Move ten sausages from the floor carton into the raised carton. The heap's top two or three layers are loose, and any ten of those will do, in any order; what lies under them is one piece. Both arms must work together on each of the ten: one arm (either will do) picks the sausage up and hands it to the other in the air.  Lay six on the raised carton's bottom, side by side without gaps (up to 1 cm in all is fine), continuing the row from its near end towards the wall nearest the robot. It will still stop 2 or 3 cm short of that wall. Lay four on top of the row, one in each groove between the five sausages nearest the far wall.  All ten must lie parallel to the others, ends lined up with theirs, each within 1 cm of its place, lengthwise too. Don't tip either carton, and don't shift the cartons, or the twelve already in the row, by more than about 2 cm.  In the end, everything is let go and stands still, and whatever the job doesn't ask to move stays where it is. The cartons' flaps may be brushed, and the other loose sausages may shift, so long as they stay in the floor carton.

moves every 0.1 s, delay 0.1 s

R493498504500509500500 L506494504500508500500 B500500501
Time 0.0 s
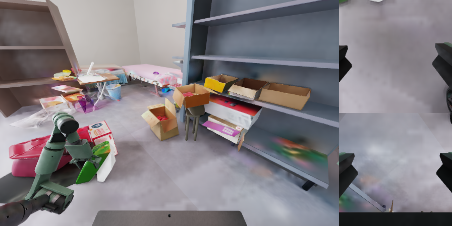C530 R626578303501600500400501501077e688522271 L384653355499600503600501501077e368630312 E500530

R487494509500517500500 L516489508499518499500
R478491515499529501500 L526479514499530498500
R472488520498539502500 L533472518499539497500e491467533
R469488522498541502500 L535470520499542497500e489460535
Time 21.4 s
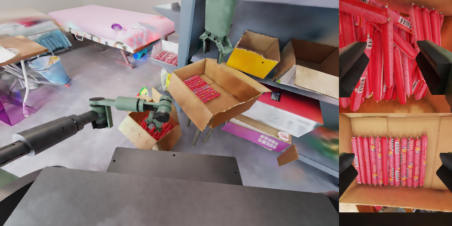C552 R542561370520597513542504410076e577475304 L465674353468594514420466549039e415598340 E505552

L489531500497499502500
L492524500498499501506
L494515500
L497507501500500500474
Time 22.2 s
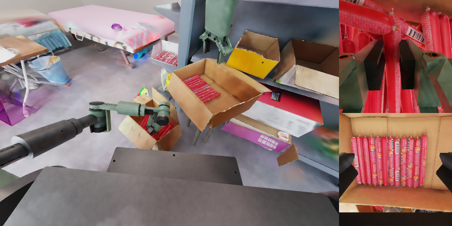C552 R542561370520597513542504410076e577475304 L461686353467594509420467550014e414602338 E505552

L500500500500500500488
hold
hold
hold
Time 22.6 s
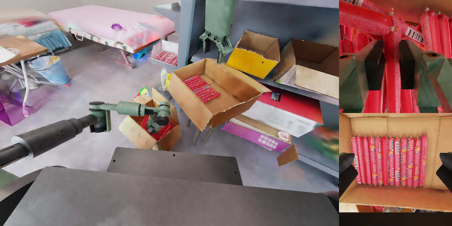C552 R542561370520597513542504410076e577475304 L461686353466594510420466550014e413602338 E505552

hold
R494501498501498502500 L502499504504500498490
R488501497502497504500 L504498508508500496490
R479500494505495507492 L506495511510500495490
R471501492506493509492 L507494513510501494490
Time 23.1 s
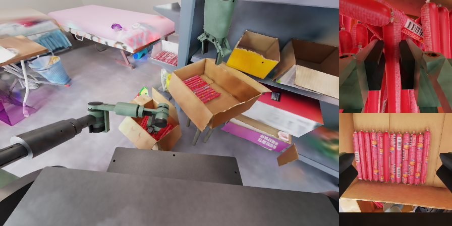C552 R539562370516597516545507411076e579473302 L463685355470594517419466547014e412602338 E505552

R465502489507491511489e523490492 L506486507506501496490
R461504489508490512494e526491494 L504479500
R460505489509489513494 L505462498498501497490
R460507488509490513495 L506448498495502493490
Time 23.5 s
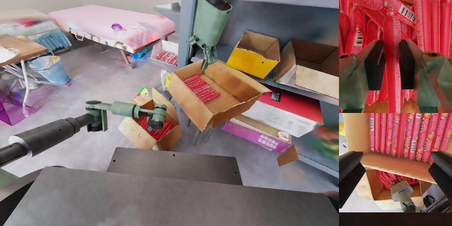C552 R523564365497596528554525419064e587468298 L465677357475594523417467546014e408600340 E505552

R460509488508490513495 L506437501490503487490
R461511489508489512500 L505431502486505482490
R462513489508490512500 L504428502485505480490
R463515488508490512500 L505428500485505481490
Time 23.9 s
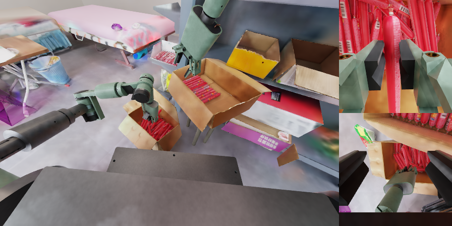C552 R506568360475589537558545432059e591466295 L467651356496600508416492554014e399591347 E505552

R468514490507491510500 L506428497485505481490
R473513491505493508500 L506428494486505481490e484484507
R481510494504495506500 L505428492486505482490e490487506
R487507496503497504500 L506428490486505482490
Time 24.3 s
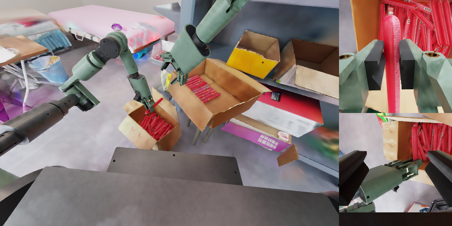C552 R494573357458581541558559443059e591466295 L470621354523596485424528558014e389582351 E505552

R494504498 L506430490486505483490
R498502499 L506432490487505483490
L504449493490503487490
L502466496494502492490
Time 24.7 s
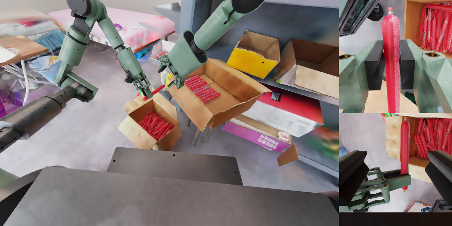C552 R491575356455579542557561445059e589466295 L473592350544583465438556555014e387576354 E505552

L501484498497501496490e506499501
L501495499e506503500
hold
hold
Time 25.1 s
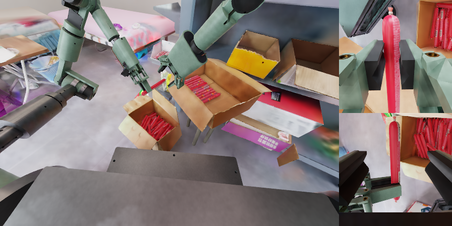C552 R491575356455579542557561445059e589466295 L473586349548579461442562554014e388575354 E505552

hold
R496507504500499500472
R491514508500498500472
R486522512499498500481
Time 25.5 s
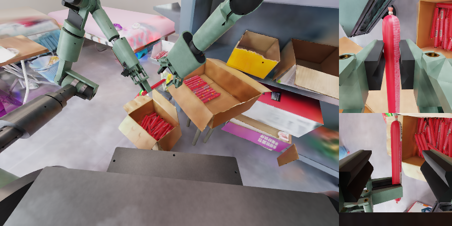C552 R490576357455579542557562446041e587467296 L473586349548579461442562554014e388575354 E505552

R483527515
R487524511
R491517507
R496508503500500500470
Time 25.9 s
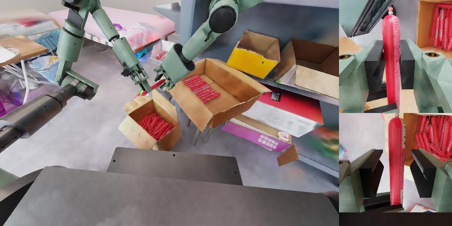C552 R484585362454579540558561446029e581473303 L473586349548579461442562554014e388575354 E505552

R498502500500500500470
R500501500500500500480
R500500500500500500486
R500500500500500500486
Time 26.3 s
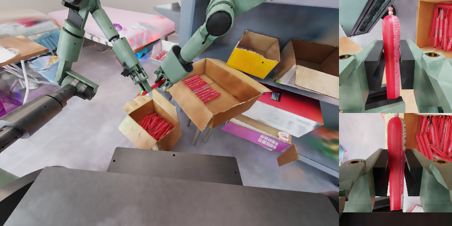C552 R484587363454579541558561446014e580474303 L473586349548579461442562553014e388574354 E505552

R500500500500500500486
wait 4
L499499501500500500540
L498498502500500500540
L490494509501500501540
L482490516501500501538
R507492498 L480503517503500504523
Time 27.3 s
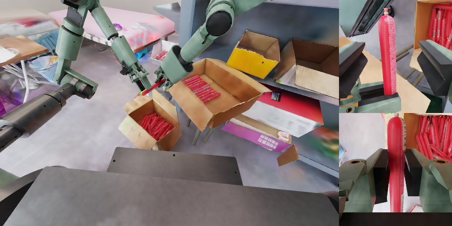C552 R484587363454579541558561446014e580473303 L470585351547579461442561554057e387573354 E505552

R514484495 L481517515506500507514
R531477498500503496490 L487540508510500512500
R545475501499507492490 L492559503513500516500
R554481507499510489490 L494568500514501518500
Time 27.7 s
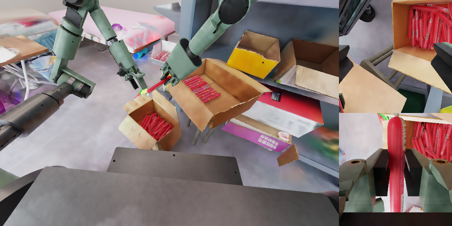C552 R493580361459581541559558444014e586470300 L463595357536589471435546560075e386573354 E505552

R558489511499511487490 L494568500515501518500e518529491
R560492507499511489490 L495567500515501518500e520531489
R560491502499511491490e510485476 L495565499514501517500
R561492498500511492490e511484473 L496549499510501513500
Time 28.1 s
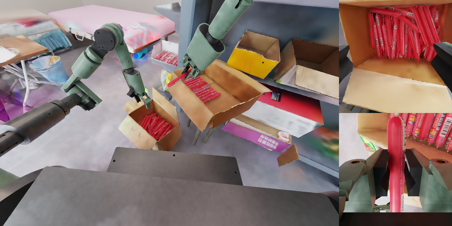C552 R518575364480587545558547434014e592464292 L461623357510599492427513567075e392583351 E505552

R560493495500510493490 L497534499507500509500
R555504488499509494490 L499517500504500504500
R550514483499510494490 L500505500
R535529476499507495490e486493483
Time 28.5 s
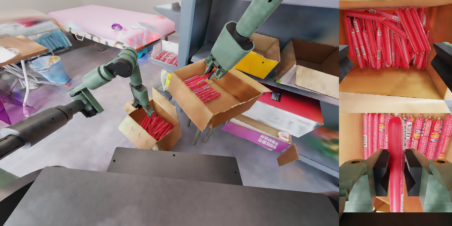C552 R542576360496589545552541425014e596458283 L460636357499600500427499568075e395589348 E505552

R522538473499505497490
R511532477499503498490
R505522485499502499490
R501511493
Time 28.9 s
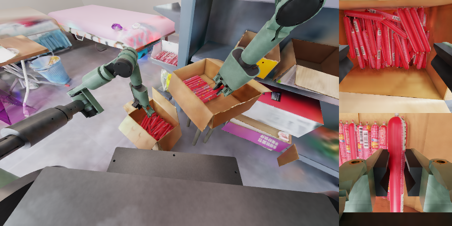C552 R550588351502590544548537421014e590457278 L460636357499600500427499568075e395589348 E505552

R501504498
hold
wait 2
R501508502 L505509504501499499496
R502515504 L511517509502498498500
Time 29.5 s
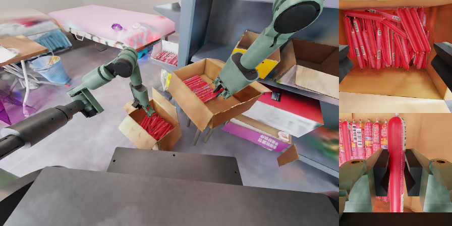C552 R551590350503590544547537420014e587457278 L461636357500600501426499568075e395589348 E505552

R503517504 L518531516502498497488
R503516504 L524541520503497497490
R502513503 L524548520503497497490
R501510502 L524550520503498497500
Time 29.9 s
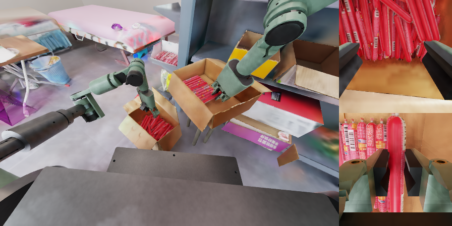C552 R551596352503590544547538420014e583459282 L469650365504600505424500565060e396594345 E505552

R501505501 L521550519502498498500
L520549517
R500500500500499499514 L515537511501499499500
R500500500500499499511 L511525507
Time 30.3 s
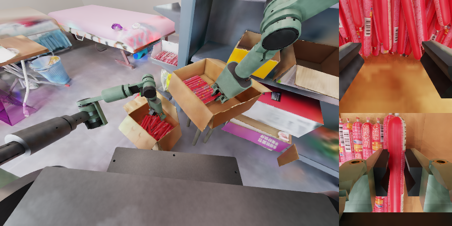C552 R552598352503590544547537420014e582460283 L477669373506599508423500563058e400600341 E505552

R500501500500500500509 L504512504
L501503501
hold
hold
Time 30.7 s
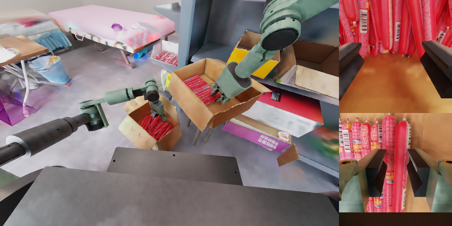C552 R552598352503590544548537420022e582460283 L479674374507599508422500563058e402601340 E505552

hold
hold
R499490498 L504512500500500500470
R499481495 L507524500500500501470
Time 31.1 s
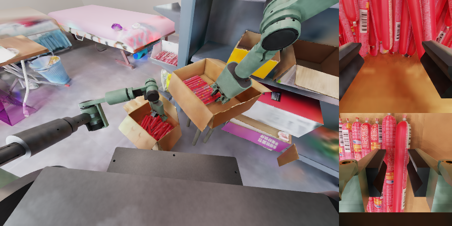C552 R552598352503590544548537420022e583460283 L480675374507599509422500563054e403602340 E505552

R497465496492502498516 L507531500500500501479
R497453498484504495516 L507534501
R496454504477507494538 L504527501500500500506
R497461508472508492529 L501517500
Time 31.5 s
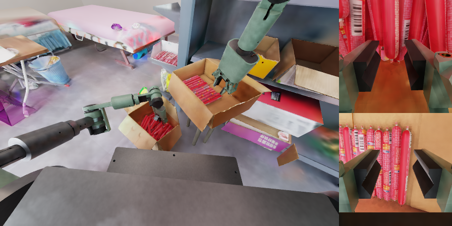C552 R551582351510595529547521415039e592461287 L482687375506599509422499563026e406605337 E505552

R498474507477507493530 L500508500500500500474
R498485504484504495515 L500502500500500500474
R499493502492502498509e497518523 L500501500500500500483
Re505509512 L500501499500500500488
